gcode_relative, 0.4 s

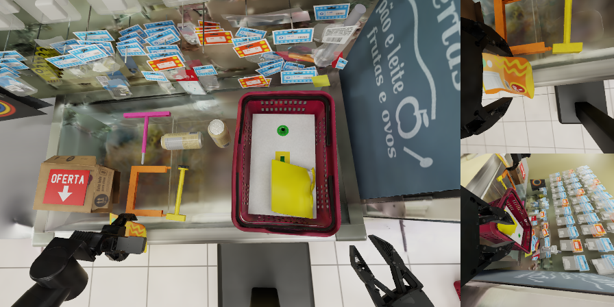R 216 -240 263, 89 45 -13, 44 -89 -6, 47. L 213 472 22, -1 6 -100, -99 12 1, 103. Camera 296 -6 882, 24 12 -96, -1 -99 -13

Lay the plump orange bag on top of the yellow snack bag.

T1 G91 G1 X0.0 Y0.0 Z0.0 A0.0 B0.0 C0.0 S47.5
T2 G91 G1 X-0.1 Y1.7 Z-14.3
